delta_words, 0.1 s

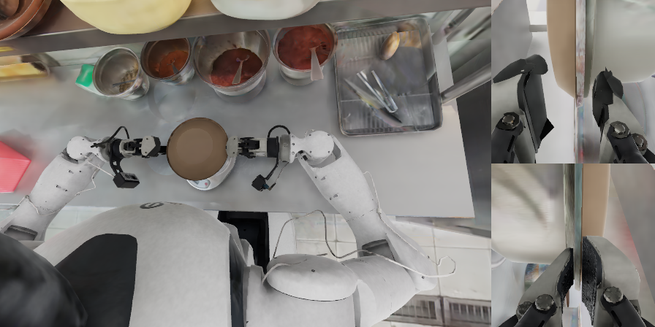R -136 556 144, -100 -1 2, 1 -100 0, 5. L -343 546 149, 100 -1 -2, 1 100 1, 30. Camera 696, -15 97 17, 99 15 0

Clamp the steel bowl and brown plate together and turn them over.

R right 0 tipaway 0 close 5 L down 1 tipaway 0 open 3
